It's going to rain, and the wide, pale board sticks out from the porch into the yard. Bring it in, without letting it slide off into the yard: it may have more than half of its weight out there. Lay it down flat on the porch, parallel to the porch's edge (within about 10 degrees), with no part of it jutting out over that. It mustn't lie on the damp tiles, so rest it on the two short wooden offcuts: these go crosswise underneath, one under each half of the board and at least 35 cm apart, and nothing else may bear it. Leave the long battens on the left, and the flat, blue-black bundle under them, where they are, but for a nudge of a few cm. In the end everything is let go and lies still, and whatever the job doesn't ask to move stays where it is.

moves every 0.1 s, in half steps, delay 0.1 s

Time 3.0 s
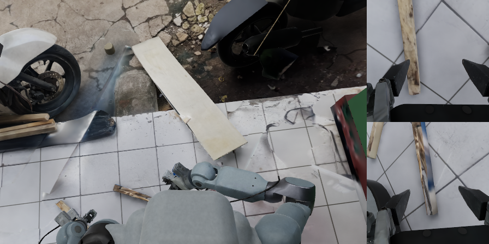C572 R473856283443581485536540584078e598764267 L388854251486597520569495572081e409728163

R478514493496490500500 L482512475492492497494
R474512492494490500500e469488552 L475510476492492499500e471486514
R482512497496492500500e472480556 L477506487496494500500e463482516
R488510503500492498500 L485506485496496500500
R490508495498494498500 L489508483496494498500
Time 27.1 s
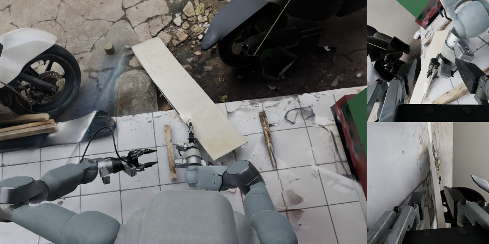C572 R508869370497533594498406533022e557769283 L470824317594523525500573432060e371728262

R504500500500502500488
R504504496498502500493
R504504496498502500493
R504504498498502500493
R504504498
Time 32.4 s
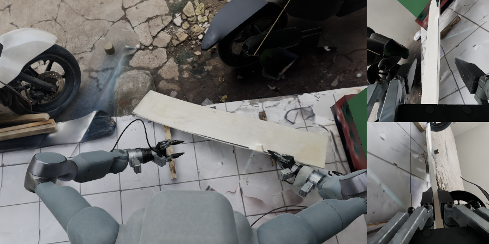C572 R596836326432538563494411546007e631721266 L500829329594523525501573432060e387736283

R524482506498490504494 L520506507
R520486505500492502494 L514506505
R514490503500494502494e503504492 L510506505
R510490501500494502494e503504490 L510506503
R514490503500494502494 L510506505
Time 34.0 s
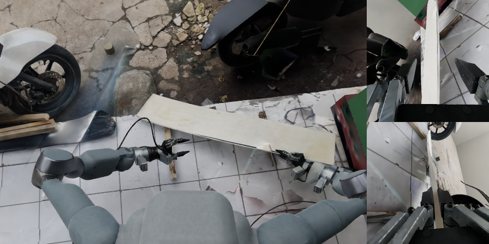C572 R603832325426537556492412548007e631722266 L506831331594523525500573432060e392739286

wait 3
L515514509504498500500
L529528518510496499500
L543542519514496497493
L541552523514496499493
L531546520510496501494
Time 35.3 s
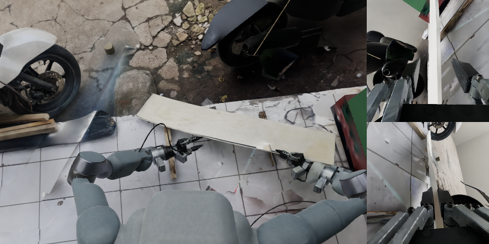C572 R603832325426537556492412548007e631722266 L522846341593515534506584447049e414757288

L529534522508498501500
L519530521
L514524527
L523518523
L509514513502498500500
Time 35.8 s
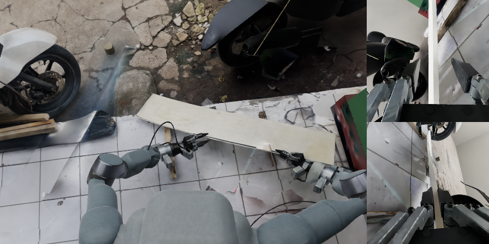C572 R603832325426537556492412548007e631722266 L530852347593513535507587451049e428764287

L505514510
L507514508
L511510511
L505508510
L505510510
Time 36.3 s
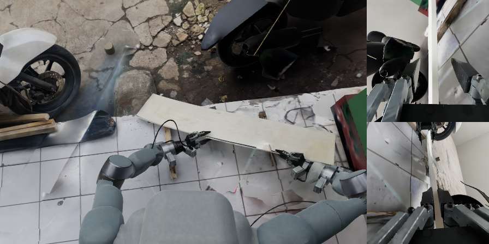C572 R603832326426537556492412548007e631722266 L532855350592513536507587452049e436767287

L507510508
L508508506
L502506504
L498506500498500502460
L498504498498500500460
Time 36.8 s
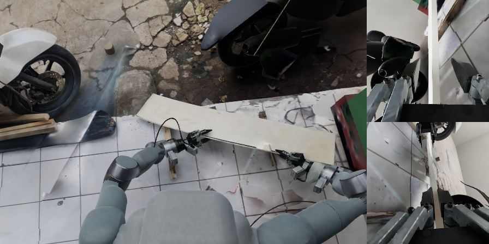C572 R603832326426537556492412548007e631722266 L534856352592513536507587452044e441768286

L500500498500500500462
L500500498500500500481
L499508492498502502493
L499508490498502502493
L499508490498502502493
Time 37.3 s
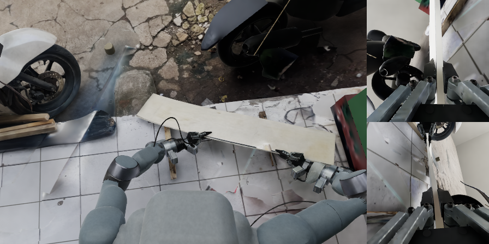C572 R603832326426537556492412548007e631722266 L534855353592513537507587452008e440768286

L499508492
L501508492
L501508492
L501508492
L501508492
L501508492
L499508492
L499508492
R500500500498500502539 L501508492
R500500500498500502539 L501508492
R500504498498500498532 L501508492
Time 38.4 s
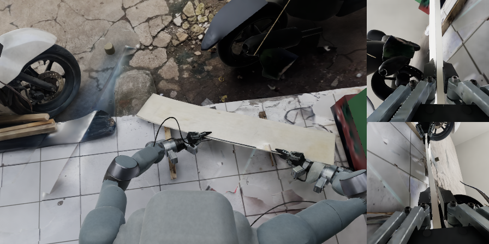C572 R603831326426536556494412548023e630722266 L534855353592513537507587451008e440768286

R498506496498498498512 L501502492
R500502496 L502500494
R502502496 L502500496
R502502496
R500502496
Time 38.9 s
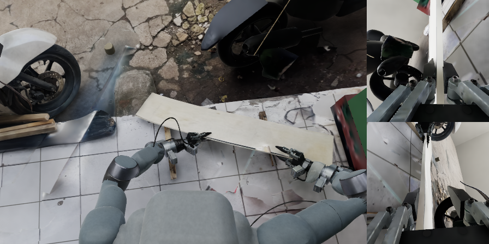C572 R603831326426537556493412548045e631722266 L533856353592514536506587451009e440768286

R491492481
R482482465
R475464454
R471450454
R474452464 L502496502
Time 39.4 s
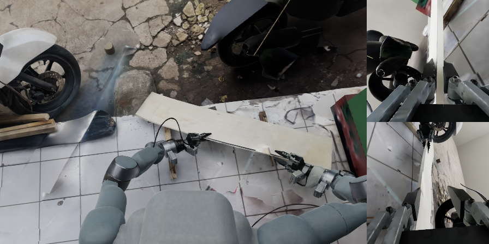C572 R600827319426538555492413548045e634715261 L534857352592515536505587451009e439768286

R475446476 L502486502504496500491
R477434483 L502480498506494504491
R481428487 L502474498506494504491
R479426489 L508462497510494505491
R477424488 L510456493512492507492
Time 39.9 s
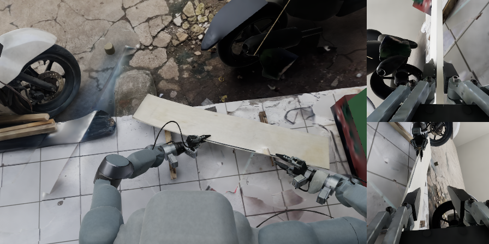C572 R596813313426538555492413549045e640701244 L533856350590518539502589454008e432765287

R478424493 L511456491510492507493
R484452499 L513458481509488509493
R490478505 L516458475511484509493
R496496502 L516468467510478507493e468508474
L521476461508476504493e482522463
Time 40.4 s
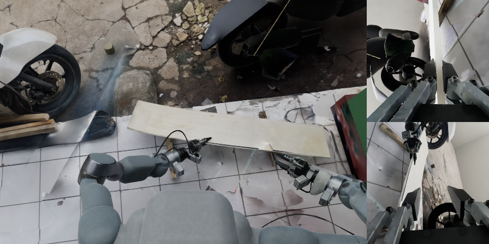C572 R593802311426537556493413548045e641697227 L533851345582524551496593463007e420761287

L519490457504476502493
L517496459502476500493
L514496465502472500493
L514496465504474500493
L513492479504484498493
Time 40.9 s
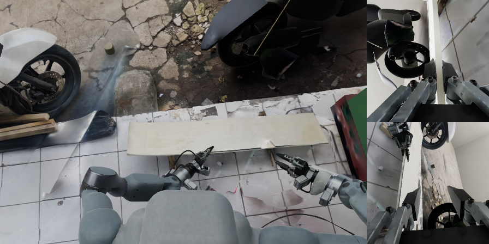C572 R593802311426537556493413548045e641697227 L535853334567527569500593464007e421769277

L511498487502488498493
L504502494504486500493
L504504492504486500493
L500504494504490500493
L496508504504494502493e507512478
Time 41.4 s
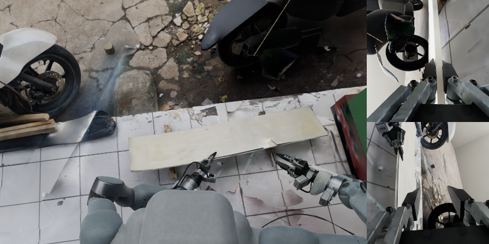C572 R593802311426537556493413548045e641697227 L538854328560526576504593465007e426774270

L493512510e505508482
L491516511
L489518509
L490520507
L490518507
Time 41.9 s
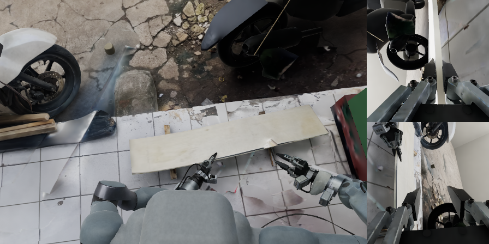C572 R593802311426537556493413548045e641697227 L539856328559524577505594466007e428777267

L488516507
L488514505
L488512505
L488512505
L488512505
L488512505
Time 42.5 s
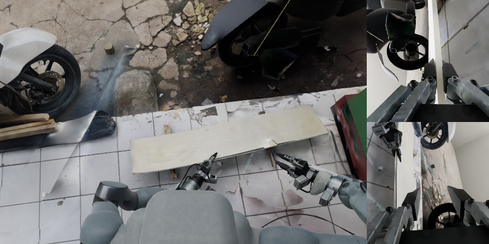C572 R593802311426537556493413548045e641697227 L539857328559524577505594467008e429777266

L490510503
L492508503
L492506503
L494506502
L494504502
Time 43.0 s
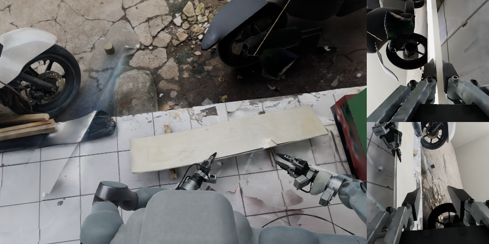C572 R593802311426537556493413548045e641697227 L538858328558525577504594467009e429777266

hold
hold
hold
hold
L500508498500502500514
L502514498500504502500
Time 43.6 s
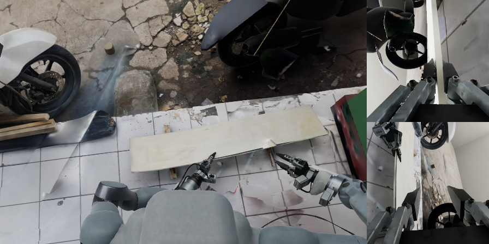C572 R593802311426537556493413548045e641697227 L538859328558526577504594466010e429777267

L509518491505514508510
L525510484509524511500
L529510484511528513511
L529510486513528513511
L529512484513528513519
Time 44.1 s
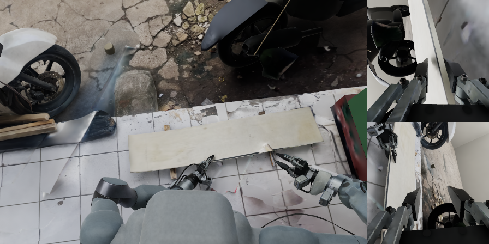C572 R593802311426537556493413548045e641697227 L536868326564532570487594469028e429775270

L527514482511528513513e507494514
L526500474507520508510e498498502
L520490465506512502500
L523480447502508496500
L524480435500506494500
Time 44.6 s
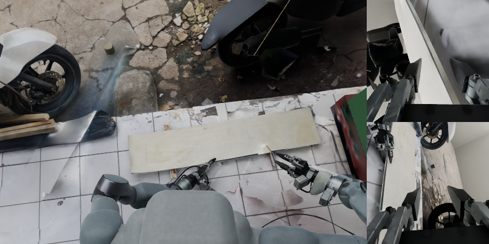C572 R593802311426537556493413548045e641697227 L537873321569537562472593477045e429774272

L518458437500506494500
L514438441502504494500
L509404458503504492500e434478496
L508380470501506492500e422468501
L501366486501504490500
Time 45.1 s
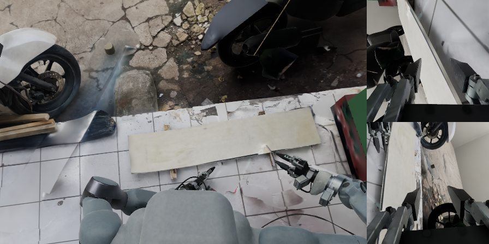C572 R593802311426537556493413548045e641697227 L534864310569538561470592477045e419772270

L507360484503504490500
L517404485503504490500
L525448486503506490500e486496493
L523476489502504494500e499504490
L516480493502502494500
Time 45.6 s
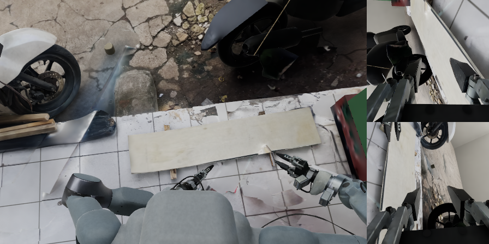C572 R593802311426537556493413548045e641697227 L531847309570537561471593477045e407765271

L521478491502504494500
L520478493502504494500
L514484495
L508490499
L506494500
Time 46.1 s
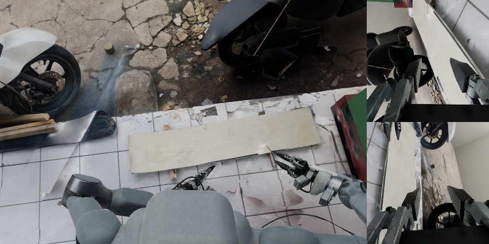C572 R593802311426537556493413548045e641697227 L533845308571535561473593477045e407765271

L504496500
hold
hold
hold
hold
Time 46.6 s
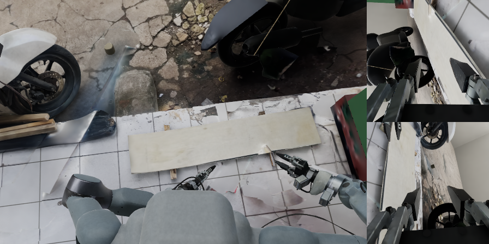C572 R593802311426537556493413548045e641697227 L533844308571535561473594478045e407765271

hold
hold
hold
hold
hold
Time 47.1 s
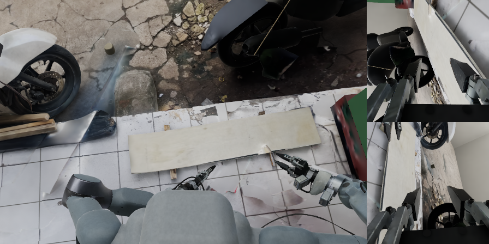C572 R593802311426537556493413548045e641697227 L534844308571535561473594478045e407765271

hold
hold
hold
hold
hold
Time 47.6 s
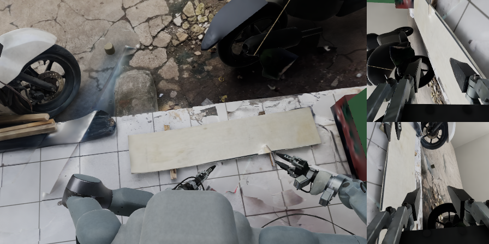C572 R593802311426537556493413548045e641697227 L534844308571535561473594478045e407765271

done
